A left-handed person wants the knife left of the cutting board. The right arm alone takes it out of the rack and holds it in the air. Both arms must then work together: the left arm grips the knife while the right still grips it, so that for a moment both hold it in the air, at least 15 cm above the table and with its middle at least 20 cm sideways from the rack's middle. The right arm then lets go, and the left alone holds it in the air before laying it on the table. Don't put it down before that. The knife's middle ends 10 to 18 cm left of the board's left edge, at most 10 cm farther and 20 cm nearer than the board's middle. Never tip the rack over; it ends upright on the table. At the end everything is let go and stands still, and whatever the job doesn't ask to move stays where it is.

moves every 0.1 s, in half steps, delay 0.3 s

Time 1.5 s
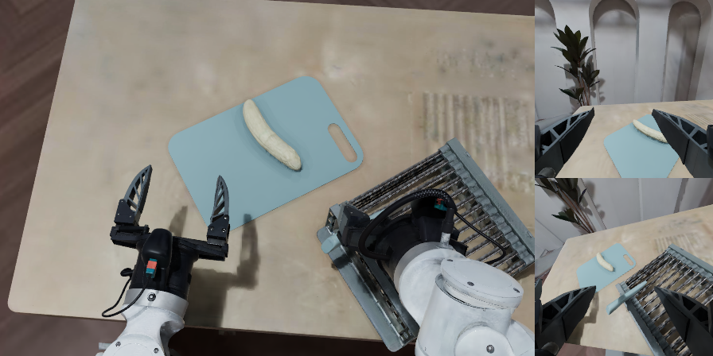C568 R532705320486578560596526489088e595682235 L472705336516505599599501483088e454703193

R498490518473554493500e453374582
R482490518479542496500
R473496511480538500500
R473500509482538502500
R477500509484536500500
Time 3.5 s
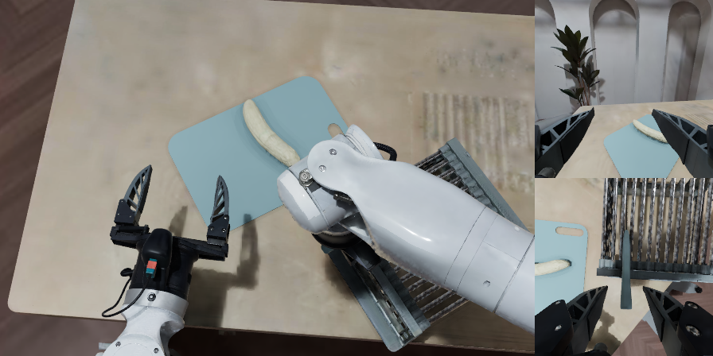C568 R525725320514599509556500417045e579646269 L472705336516505599599501483088e454703193

R498500498500500500486
R498500498500500500486
R498500498500500500486
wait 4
R494484497 L504496502495500494500
R489466493 L508494503489502491500
R481438492 L513482505486502485495
R477420491 L513478507484502482495
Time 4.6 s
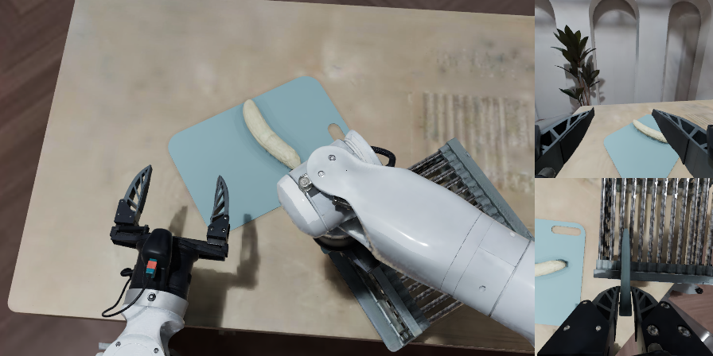C568 R525726318514599508555499417015e579646269 L472706336516507598599500483088e455704194

R477394491511498489490 L517474508481504478495
R479378494518498478490 L517472508479504476500
R481402514523482487490 L519468510479502474500
R485436530524466501490 L519466512479502474500
R487470528517462512490 L519466512479502474494
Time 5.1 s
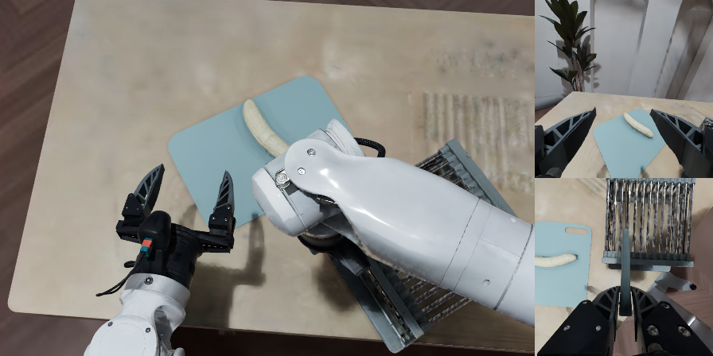C568 R519709314518598510555499416015e578637270 L476704336521520596597483482082e458704197

R485480528516462516490e551530488 L519464512479502474494
R487490526514462519490e553542486 L521466512479502474494
R482500520510462521490 L520464514479502474500
R485498524510462521490 L522464514479504472500e429504564
R487496526510462521490 L517472510475506479500e397500568
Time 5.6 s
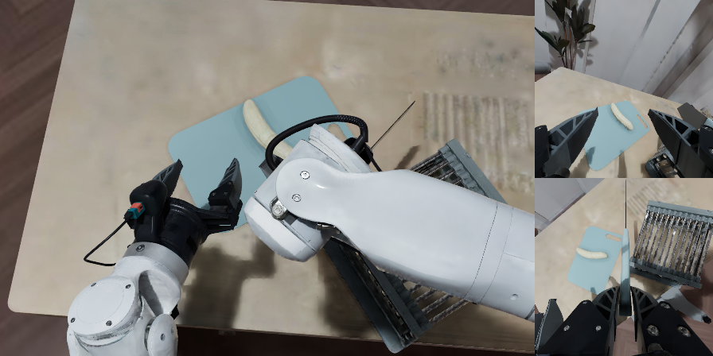C568 R514696321506595532577515438015e581628269 L480700337530537588590459487076e466706208

R489498525512462519490e540544479 L515478510473506479495e417494572
R489498525512462519490e536550480 L515476510471506477495e448488576
R484502522508462521490 L515474512471506477494e480486575
R489502527508464521490 L516468514475504477500
R493500529510464519490 L516468514479504476495
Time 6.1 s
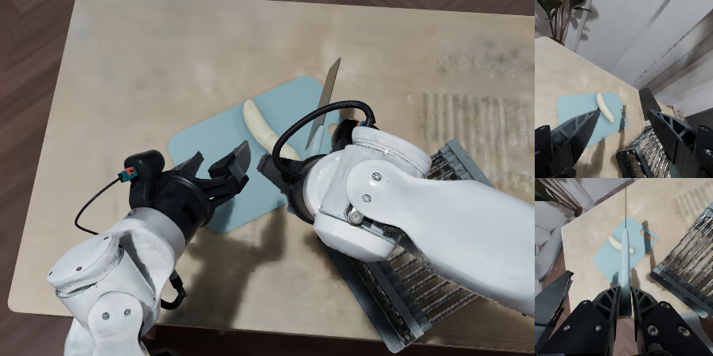C568 R508696327473589538590537477015e593636264 L487694339543547577576435497070e457705223

R493500529510464519490 L521470512479504474500e472480553
R493500525510470517490 L517474510479502478500e447480546
R496500523508474515490e500526496 L503484510483502488500
R498500518505480511490e496522498 L501488510487502489495
R496500517503486510490 L505488508489502491495e454482523
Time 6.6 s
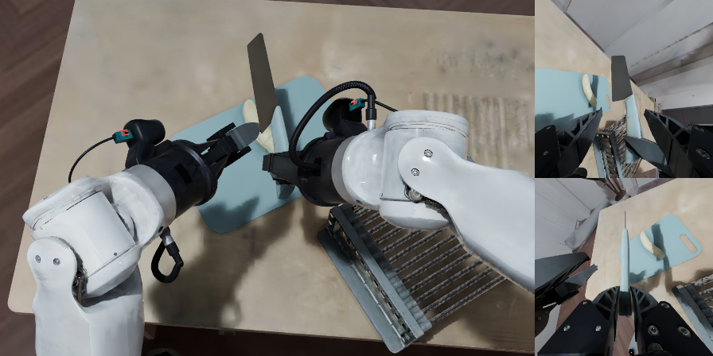C568 R503696332446578531584553513015e596642262 L492688341558552563559420511064e453701237

R497498508502492504490 L501492506493500495500e457486513
R501498506 L489498505
R502498504 L496500502
R502498502
R502498504
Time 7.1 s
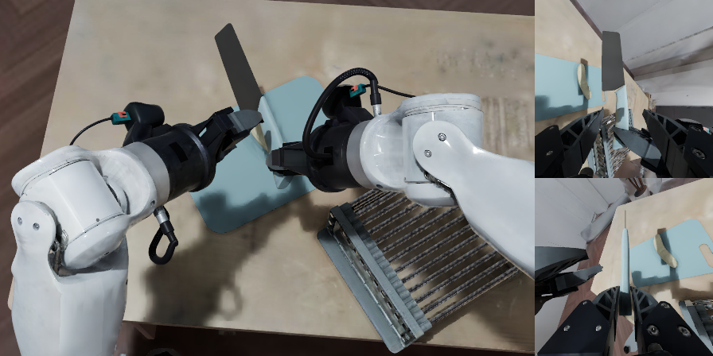C568 R502696335438574526578557524015e596646261 L493687342562553558554418517059e446698242

R502496504
R502498502
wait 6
L513510509
L526520519498498500500
L541528524496500498491e493492511
L543526527498500498491e489490513
L519526526500498502491
L516516518500500500495
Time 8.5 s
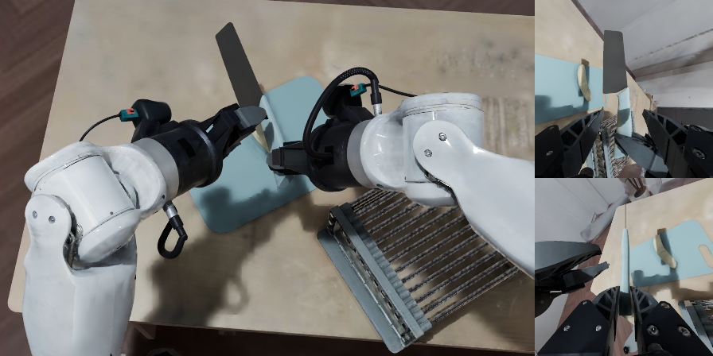C568 R502696335438574527579557524015e596646261 L499690345562553558553417518055e447698243

L513508507500500500460
L508500501500500500460
L504498500500500498467
L506498499500502498476
L506498497500502498476
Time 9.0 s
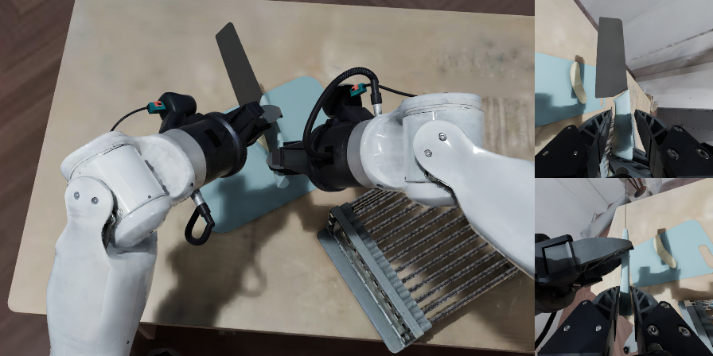C568 R502696335438574527579557524015e596646261 L501694349560554559554418519029e447697245

L504498498500502500476
L504498498
L504498498
L504498500
L504498500
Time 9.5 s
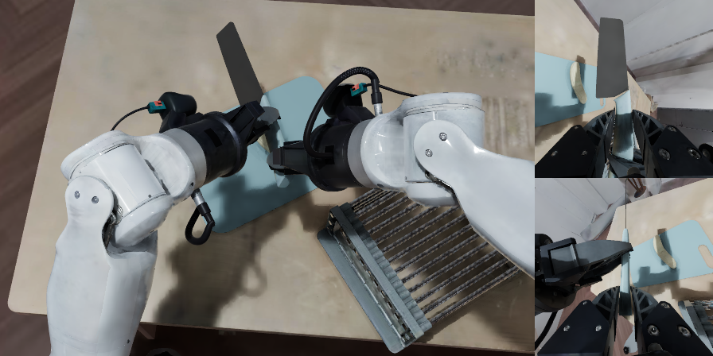C568 R502696335438574527578557524015e596646261 L501694349560554559554418519024e447697245

L504498500
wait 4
R500500500500500500521
R500500500500500500521
R500500500500500500517
L488502503
L488502503
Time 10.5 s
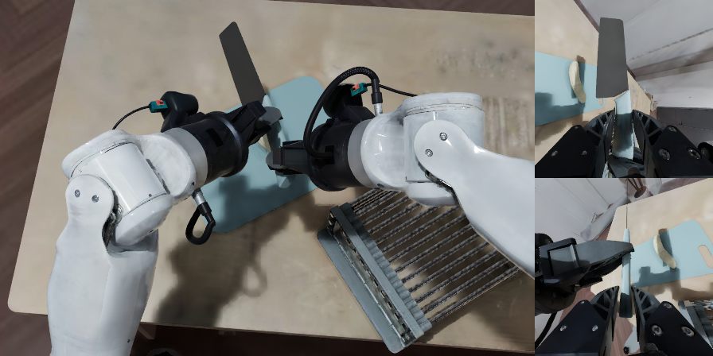C568 R502696335438574527578557524032e596645261 L503694349562553557554418518024e447696245

L492502501
L496502500
R517480492500500500507
R536458484500500500507
R561448487500500500511 L474508499501504508490
